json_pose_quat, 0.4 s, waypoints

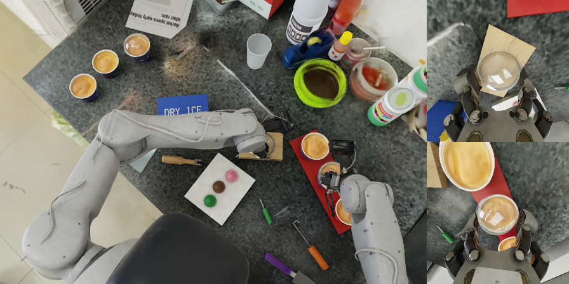R 545 -212 77, 32 20 -92, 53 -85 0, 83. L 518 26 33, 25 -18 -95, -58 -82 0, 83. Camera 182 -13 1174, 22 15 -97, 56 -83 0
{"right": {"position": [0.545, -0.212, 0.077], "rotation": [0.054, -0.942, -0.273, -0.187], "gripper": 0.083}, "left": {"position": [0.518, 0.026, 0.033], "rotation": [0.049, 0.941, -0.300, 0.147], "gripper": 0.083}}

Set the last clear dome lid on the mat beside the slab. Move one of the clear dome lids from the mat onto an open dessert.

{"right": {"position": [0.545, -0.212, 0.103], "rotation": [0.055, -0.942, -0.274, -0.187], "gripper": 0.077}, "left": {"position": [0.519, 0.027, 0.059], "rotation": [0.048, 0.941, -0.299, 0.149], "gripper": 0.076}}
